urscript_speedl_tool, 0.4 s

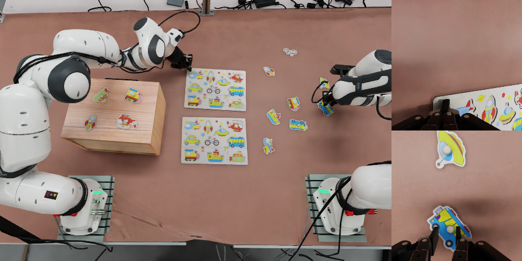R 596 1002 459, 0 100 0, 99 0 -12, 29. L -52 1022 667, 50 86 0, 86 -50 0, 0. Camera 1041, -2 95 31, 100 2 0

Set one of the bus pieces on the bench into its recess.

speedl(in_tool([0.000, 0.009, 0.017, 0.00, 0.00, 0.00]), a=5) # right
rq_move(171) # right
speedl(in_tool([0.000, 0.000, 0.000, 0.00, 0.00, 0.00]), a=5) # left
rq_move(255) # left
